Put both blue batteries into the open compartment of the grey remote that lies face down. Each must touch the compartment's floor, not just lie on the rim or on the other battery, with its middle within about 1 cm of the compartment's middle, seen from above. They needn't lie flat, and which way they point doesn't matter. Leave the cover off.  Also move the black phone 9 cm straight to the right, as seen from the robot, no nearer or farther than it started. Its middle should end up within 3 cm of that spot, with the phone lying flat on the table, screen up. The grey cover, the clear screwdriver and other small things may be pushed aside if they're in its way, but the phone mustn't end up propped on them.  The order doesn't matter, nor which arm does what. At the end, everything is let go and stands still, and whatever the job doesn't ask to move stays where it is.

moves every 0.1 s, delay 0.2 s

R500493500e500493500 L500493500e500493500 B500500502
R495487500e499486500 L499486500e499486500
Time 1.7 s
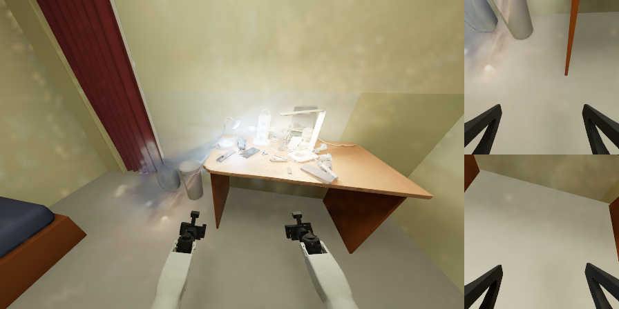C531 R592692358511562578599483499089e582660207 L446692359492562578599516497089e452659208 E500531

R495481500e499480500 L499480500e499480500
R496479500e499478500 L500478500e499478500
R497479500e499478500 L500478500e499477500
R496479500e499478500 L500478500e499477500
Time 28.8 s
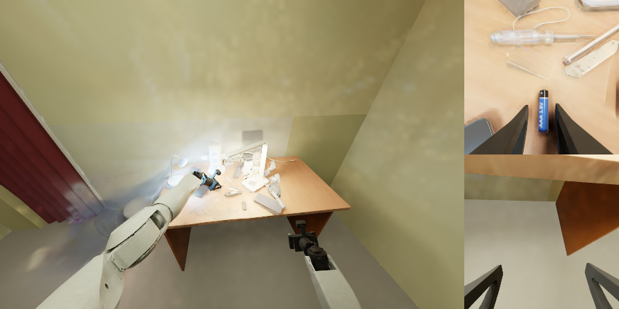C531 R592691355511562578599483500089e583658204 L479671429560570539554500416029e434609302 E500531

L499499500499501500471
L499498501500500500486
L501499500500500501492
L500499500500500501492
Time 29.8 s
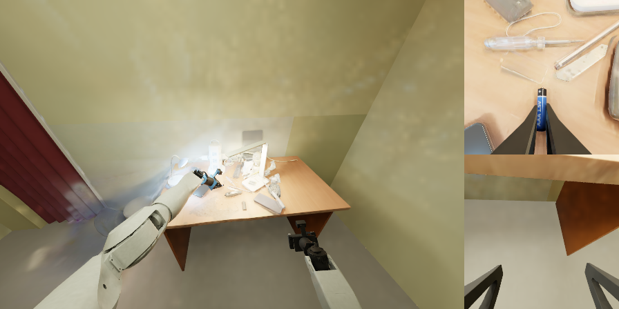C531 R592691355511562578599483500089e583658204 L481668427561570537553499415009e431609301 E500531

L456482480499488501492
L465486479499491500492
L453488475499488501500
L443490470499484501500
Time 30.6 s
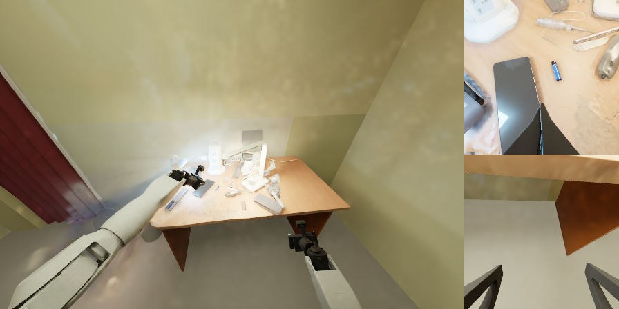C531 R592691355511562578599483500089e583658204 L453653413548570553575499434000e402612280 E500531

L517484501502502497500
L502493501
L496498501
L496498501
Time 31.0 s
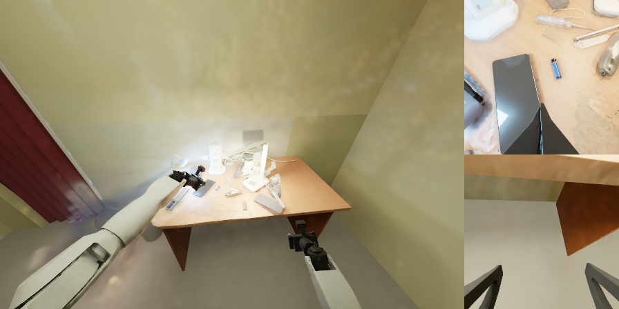C531 R592691355511562578599483500089e583658204 L457653414549569553574499433000e402613280 E500531

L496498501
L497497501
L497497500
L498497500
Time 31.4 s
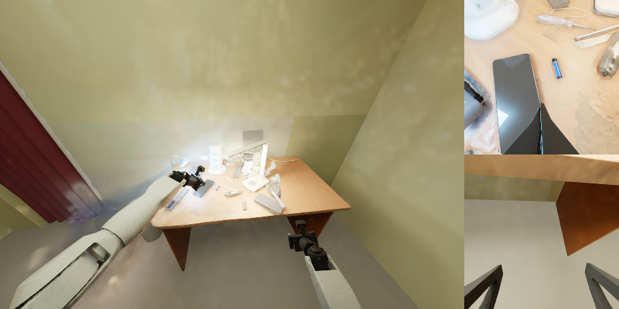C531 R592691355511562578599483500089e583658204 L456653414549569553574499433000e403613280 E500531

L505495504500498500529
L512493508500496500529
L530498517500488500522
L550503523500483499500
L555519517499486498500
L549538508497490498500
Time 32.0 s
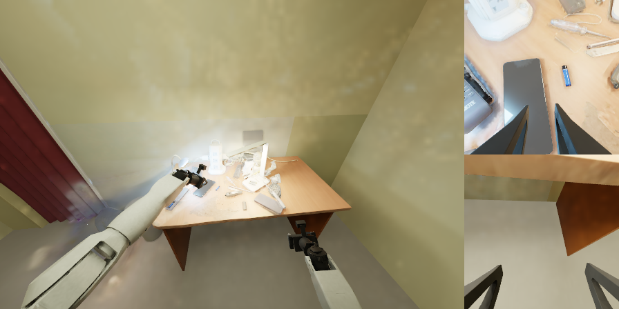C531 R592691355511562578599483500089e583658204 L458651420540569560582502443028e408615282 E500531

L527540501497495499500
L509530499
L495513502e497496501
L493503503e495493502
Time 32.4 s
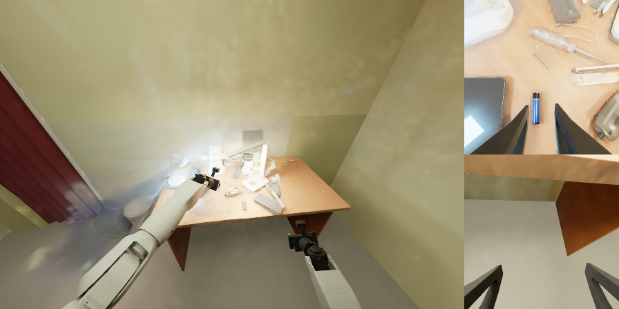C531 R592691355511562578599483500089e583658204 L477664423535570562588499452028e423624286 E500531

L494496502
L495493503
L496494503
L497495502
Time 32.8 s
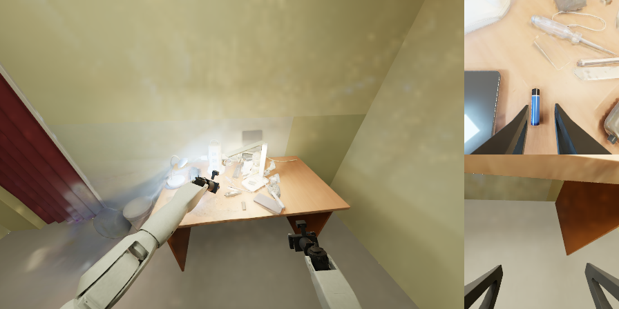C531 R592691355511562578599483500089e583658204 L475668423535570562588499452028e423623285 E500531

L497495502
L497495502
L497496502
L497496502
L497496502
L497496502
L497496501
L497497501
L498498501
hold
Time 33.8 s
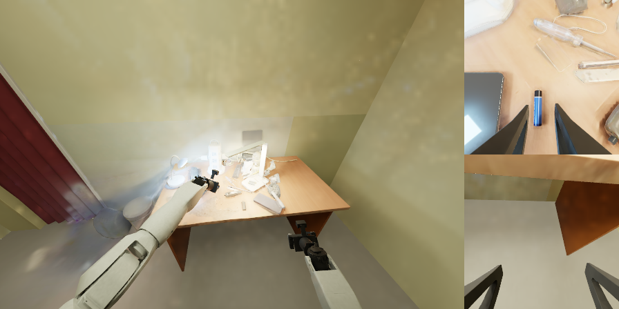C531 R592691355511562578599483500089e583658204 L475667423534570563588499453028e423623286 E500531

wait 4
L499503501
L499508503499499501500
L499511503
L501513502
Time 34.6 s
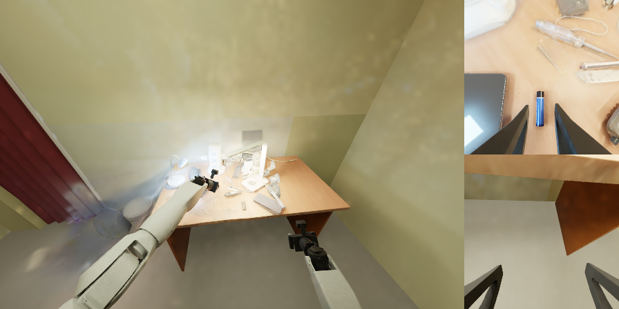C531 R592691355511562578599483500089e583658204 L474667424534570563588499453028e423623286 E500531

L505509500
L504506500
L503502500
L502501499
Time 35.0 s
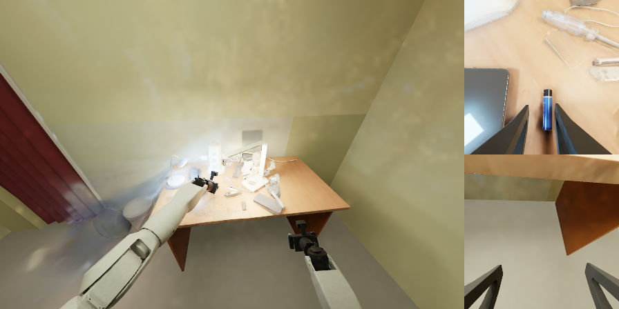C531 R592691355511562578599483500089e583658204 L473671425532571563589500454028e424623287 E500531

L503500499
L503500499
L502500499
L503500499
L503500499
L502500499
L502500499
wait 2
L500501500
L499502500500499500500
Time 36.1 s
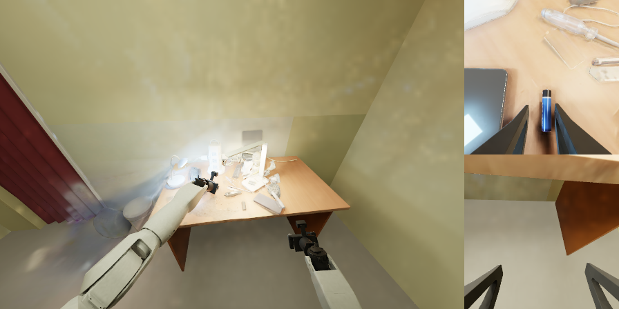C531 R592691355511562578599483500089e583658204 L473671425533571563589500454028e425623287 E500531

hold
hold
hold
hold
hold
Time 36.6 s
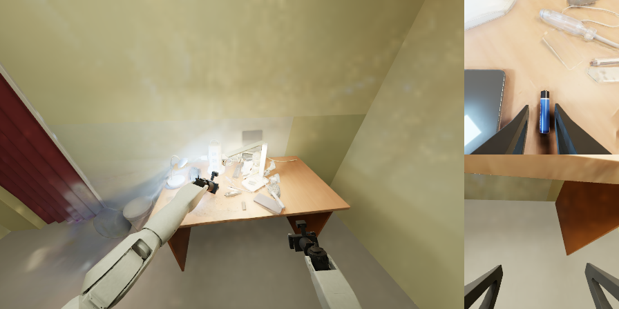C531 R592691355511562578599483500089e583658204 L473671425533571563589500454028e425623287 E500531

L499500500
L499502500
hold
hold
hold
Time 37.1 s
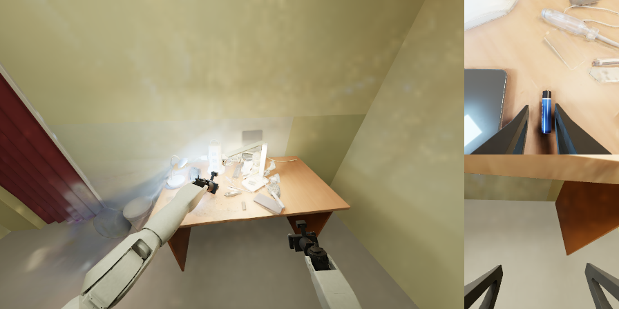C531 R592691355511562578599483500089e583658204 L473672425532570563589500455028e425623287 E500531

hold
hold
L501499500500500499472
L500499499500500499472
L500499499500500500486
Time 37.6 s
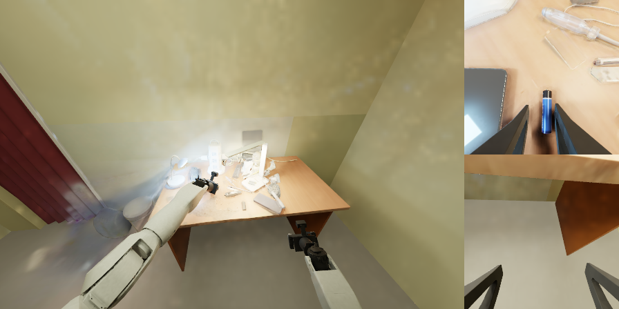C531 R592691355511562578599483500089e583658204 L473672425532570563589500455021e425623287 E500531

L500499500500500500492
L499500499499500500492
L499499500500500500492
L498490499
L496481498
L481469489500499500492
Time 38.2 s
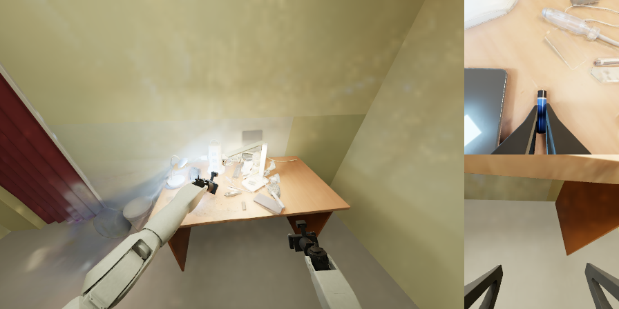C531 R592691355511562578599483500089e583658204 L473672425533570563589500455009e424623286 E500531

L462460482500497500492
L441466472500496501492
L431478466499495502492
L429491460498495502492
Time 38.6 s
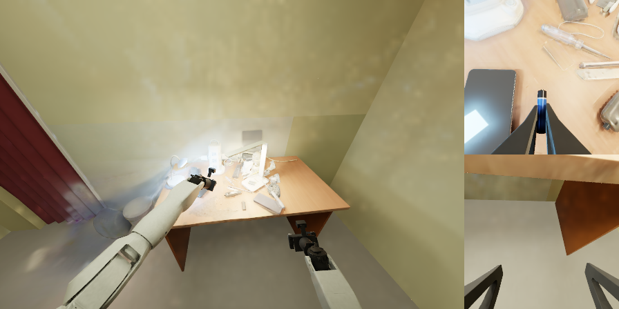C531 R592691355511562578599483500089e583658204 L468659420534569564589498455009e416623281 E500531

L431496458499496502492e445483456
L433501458499496501492e447479455
L430500458500496501492e449475453
L425503457500496502492e452475451
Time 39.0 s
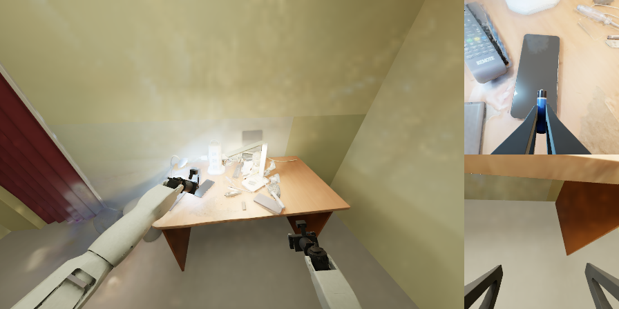C531 R592691355511562578599483500089e583658204 L443655407530570565592498461009e398619267 E500531

L423508457499495502492e456473451
L437515463499496502492e466476460
L453520469
L473518481
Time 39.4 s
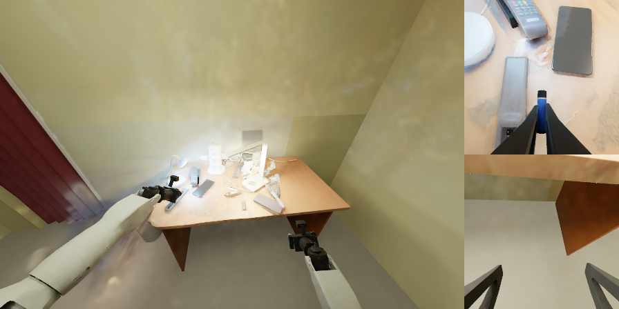C531 R592691355511562578599483500089e583658204 L419656393525569567594499466009e383612252 E500531

L487516489
L495509496
L498504498
hold
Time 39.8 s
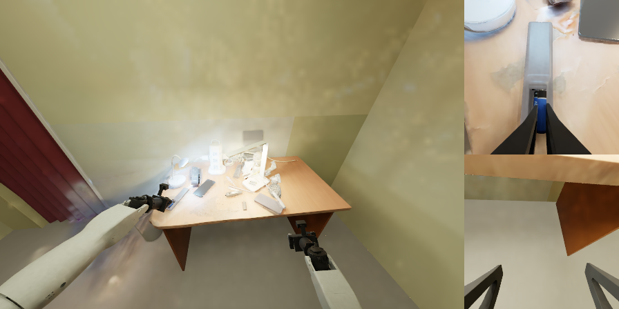C531 R592691355511562578599483500089e583658204 L409663386524570567594499467009e377609244 E500531

hold
L500498500
L500498500
L500498500
L500498500
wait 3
L500501501
L501503502
L501504503
L503506502
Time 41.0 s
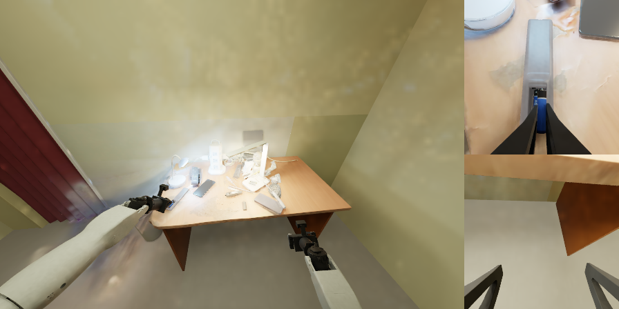C531 R592691355511562578599483500089e583658204 L408664386524570567594500467009e378609244 E500531

L503503502
L502500502
L500498502
L501498502
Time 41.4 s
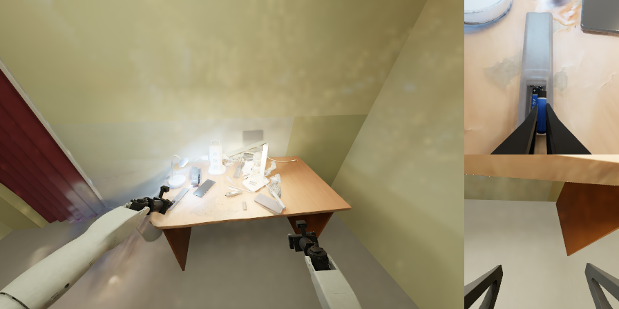C531 R592691355511562578599483500089e583658204 L409667386524571567594499467009e378610244 E500531

L501498502
L501498502
L501498502
L501498501
L501498501
L501498501
L501498501
L501498501
L501498501
L501498501
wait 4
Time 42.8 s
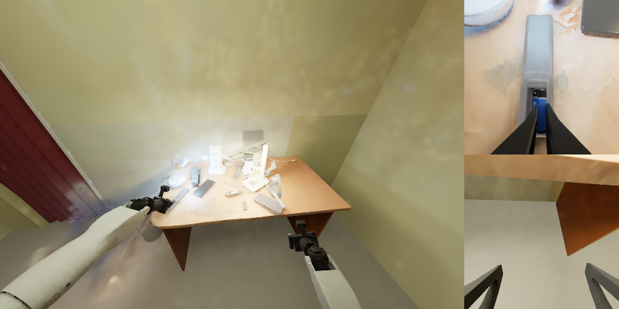C531 R592691355511562578599483500089e583658204 L409667387524570567594499467009e379610245 E500531

L500499500499500500528
L500499499499500500528
L500499500500500500523
hold
hold
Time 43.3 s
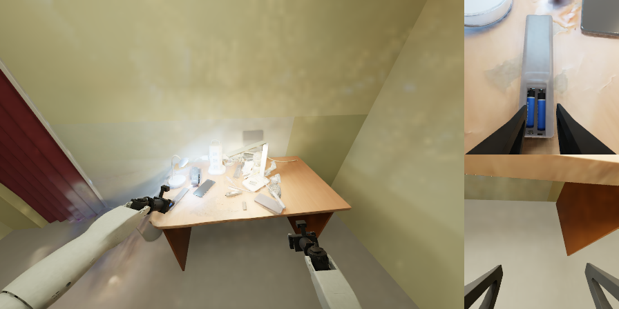C531 R592691355511562578599483500089e583658204 L409667387524570567594499467034e379610245 E500531

hold
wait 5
L501491501500500500540
L502483502500500500540
L513471512500501500540
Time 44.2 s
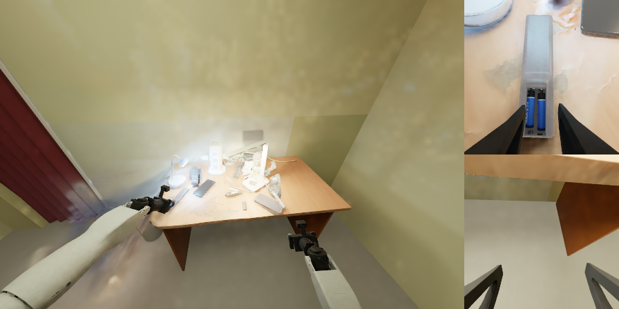C531 R592691355511562578599483500089e583658204 L409667387524570567594499467043e379610245 E500531

L523460523500503500521
L537460538502504500509
L550467546502505500500
L559484548501506499500
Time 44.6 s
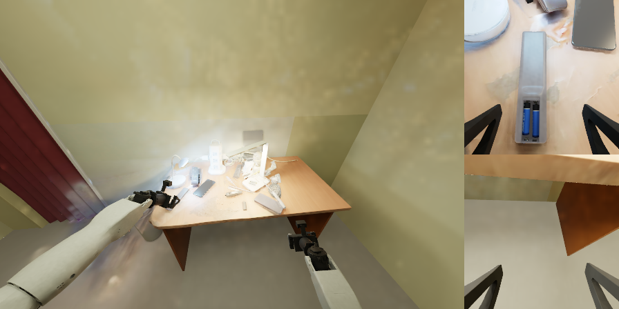C531 R592691355511562578599483500089e583658204 L414658392525572565594500465089e381610250 E500531

L560493549500506499500
L555502548500505499500
L552505546501505499500
L540512536501503499500e533500536
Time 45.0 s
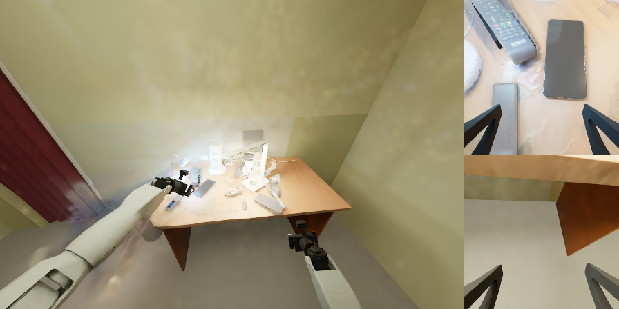C531 R592691355511562578599483500089e583658204 L434655408529572563591500458089e393613268 E500531

L528518526
L514516514
L504513508
L500509502
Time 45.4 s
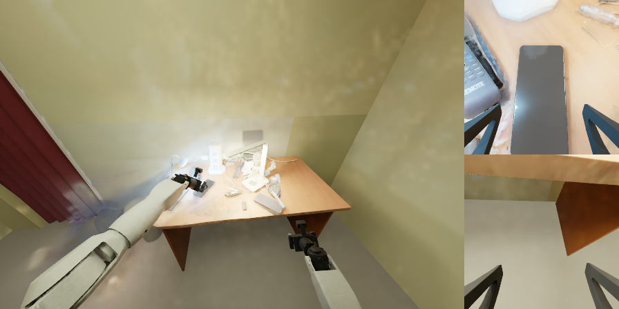C531 R593691355511562578599483500089e583658204 L450662421533571562589499454089e406615281 E500531

L498505501
hold
hold
hold
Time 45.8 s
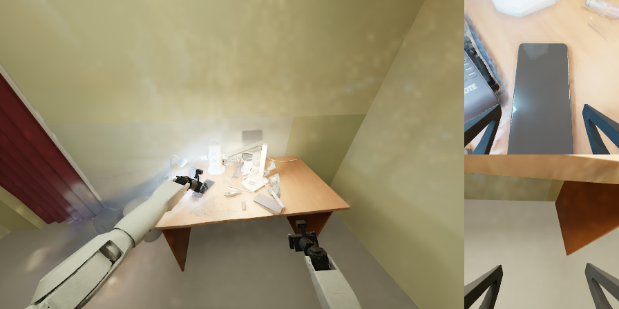C531 R592691355511562578599483500089e583658204 L449665422532571563589500455089e408616282 E500531

hold
L500503499
L500506498501501499500
L500510498
L500515497
L500515496
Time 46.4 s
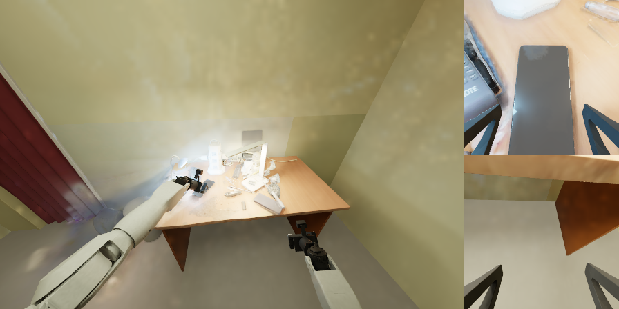C531 R592691355511562578599483500089e583658204 L449665422533570564589500454089e408616282 E500531

L502513497
L501508498
L500504499
hold
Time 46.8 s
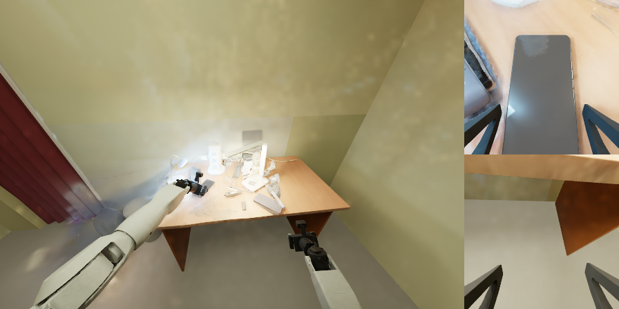C531 R592691355511562578599483500089e583658204 L449670422533570563589500454089e409617281 E500531

hold
hold
hold
hold
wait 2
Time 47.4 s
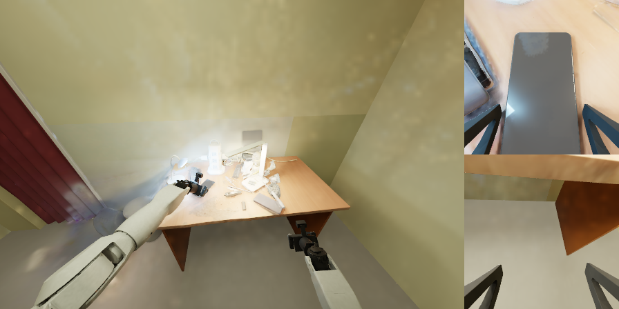C531 R592691355511562578599483500089e583658204 L449671421533570563589500454089e409617281 E500531

hold
L500499500500500500460
L500499500500500500460
L500499500500500500460
L500499500500500500460
L500499500500500500460
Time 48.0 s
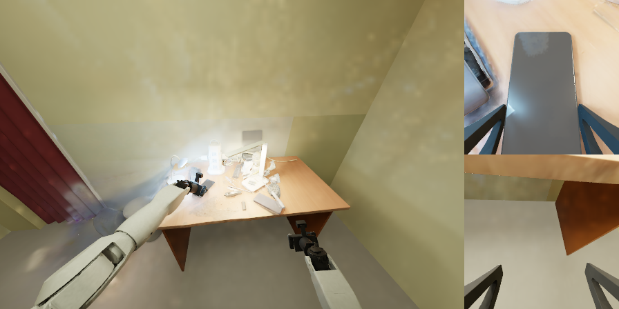C531 R592691355511562578599483500089e583658204 L449671421533570563589500454078e409618281 E500531

L501496500
L502492501
L508487503
L514482505
L527484508
L537484513
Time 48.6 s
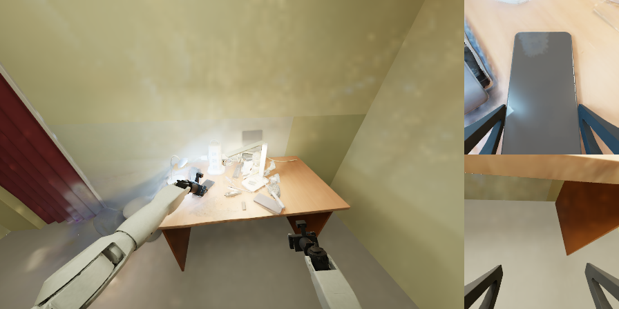C531 R592691355511562578599483500089e583658204 L449671421532571563589500455078e410618282 E500531

L540487515
L537490515
L527494513
L521496512
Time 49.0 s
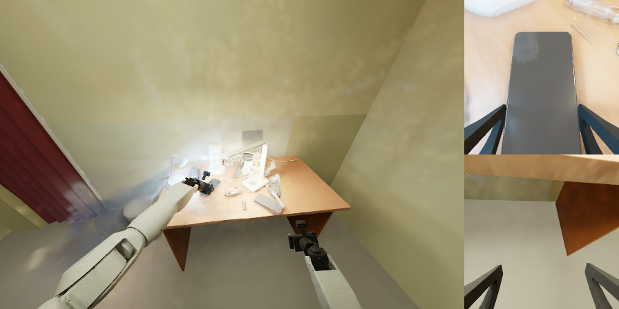C531 R592691355511562578599483500089e583658204 L462670423533572562589499454078e416619285 E500531

L513498510
L508500507
L504499505
L502500503
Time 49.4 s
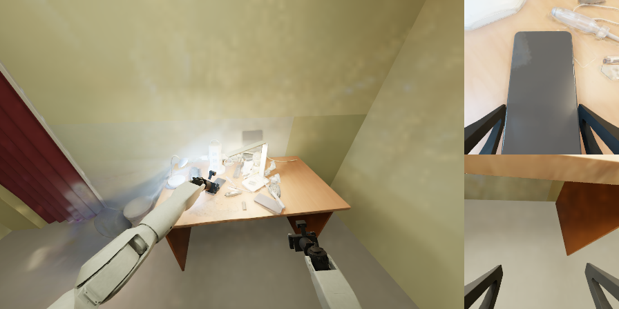C531 R592691355511562578599483500089e583658204 L470671426533571562589499454078e422620289 E500531

hold
hold
L500498500
L500498501
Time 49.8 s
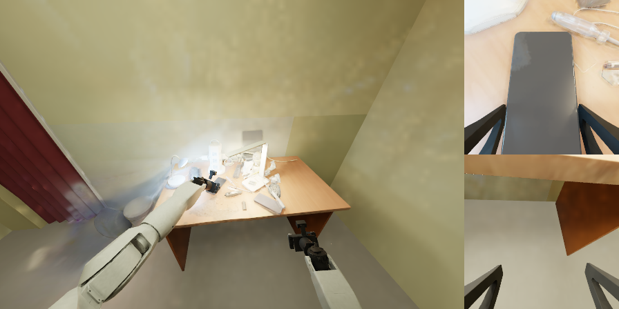C531 R592691355511562578599483500089e583658204 L470671428533570563589499454078e423619289 E500531

L500498500
L500498500
hold
L500498500
L500497501
L500498500
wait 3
L499498501500500500514
L499498501500500500514
L500499500500500500513
L499498500
L499498500
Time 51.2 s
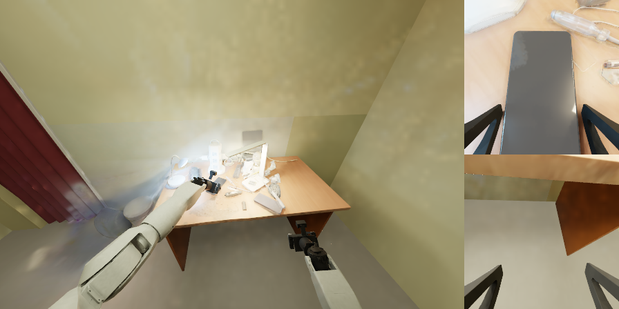C531 R592691355511562578599483500089e583658204 L471672427533570563589500454088e423620289 E500531

L499497501
L499497501
L499489501
L499481500
L502467492505500498500
L501456486508499496500
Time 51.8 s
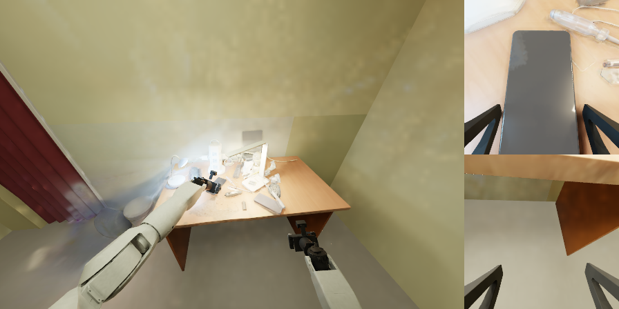C531 R592691355511562578599483500089e583658204 L471671427533571562588500453089e422620289 E500531

L501466477508500495500
L502484471507500496500
L502500474504500498500
L502505480
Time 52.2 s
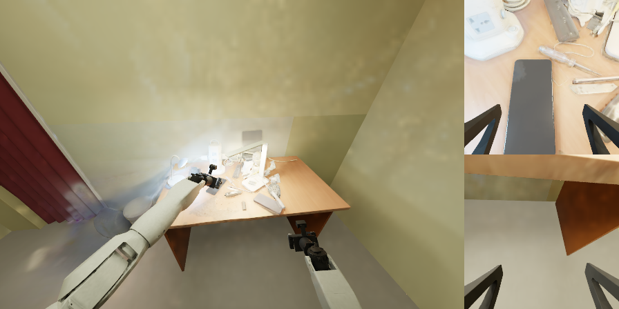C531 R592691355511562578599483500089e583658204 L474654423537561570589500454089e416621283 E500531

L500500491
L498495498
L496494501
L495496501
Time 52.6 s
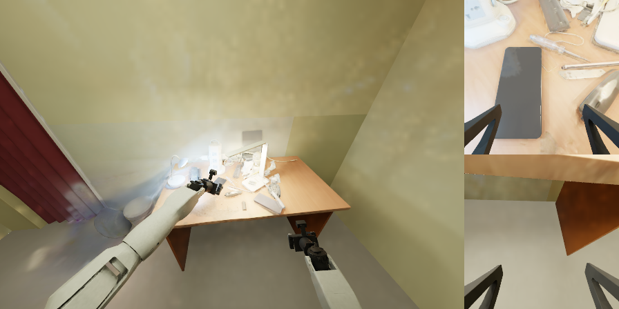C531 R592691355511562578599483500089e583658204 L476657415538560571588500453089e413625277 E500531

L496496501
L497496501
L496496502
L497497501
L499499500
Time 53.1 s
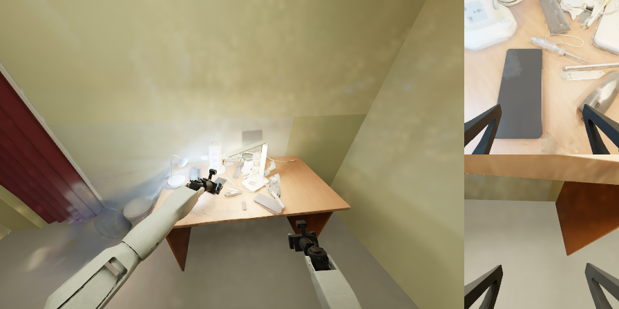C531 R592691355511562578599483500089e583658204 L475656415538560571588500453089e412624277 E500531

L499498500
L499498501
L499498501
hold
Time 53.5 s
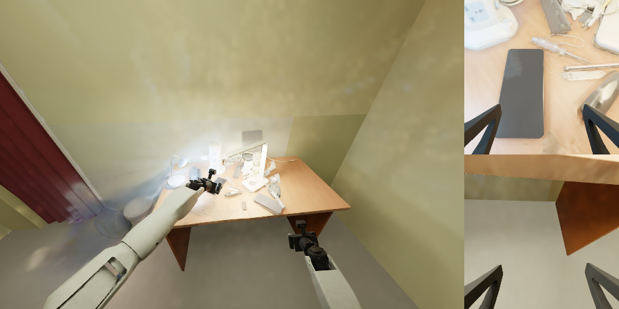C531 R592691355511562578599483500089e583658204 L475656416538559571589500454089e412624277 E500531

L499498500
hold
hold
hold
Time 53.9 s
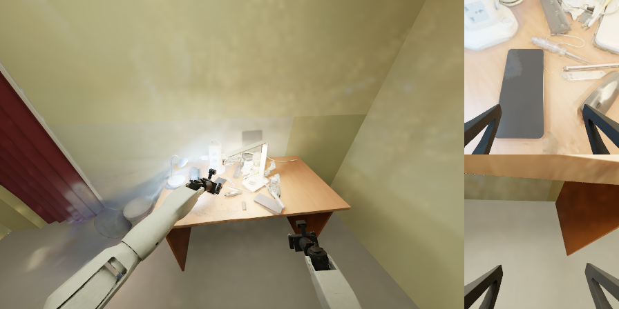C531 R592691355511562578599483500089e583658204 L475656416538559571589500454089e412624277 E500531

hold
hold
hold
hold
